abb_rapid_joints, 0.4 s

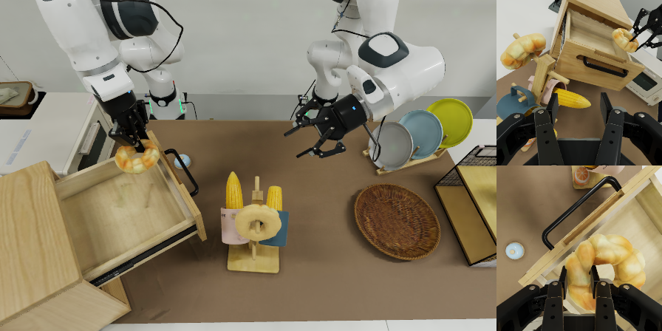R joints 8 4 -2 -89 10 103 -76, 612 -272 348, 16 18 -97, 98 -17 13, 31. L joints -13 5 0 -98 -67 121 63, 652 96 392, 28 -85 -44, -79 -46 39, 54. Camera 1072 -31 892, -59 3 -81, 2 100 2
T_ROB_R: MoveAbsJ [7.5,3.8,-2.3,-89.0,10.0,102.8,-75.8], vmax, fine, tool0;
T_ROB_R: g_MoveTo 30.8;
T_ROB_L: MoveAbsJ [-13.0,5.0,-0.4,-97.6,-66.7,120.5,63.0], vmax, fine, tool0;
T_ROB_L: g_MoveTo 54.2;

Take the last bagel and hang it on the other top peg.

T_ROB_R: MoveAbsJ [8.7,2.7,-0.3,-87.8,12.6,94.9,-94.1], vmax, fine, tool0;
T_ROB_R: g_MoveTo 0.2;
T_ROB_L: MoveAbsJ [-16.4,10.0,-1.1,-88.4,-58.4,110.6,34.8], vmax, fine, tool0;
T_ROB_L: g_MoveTo 54.3;
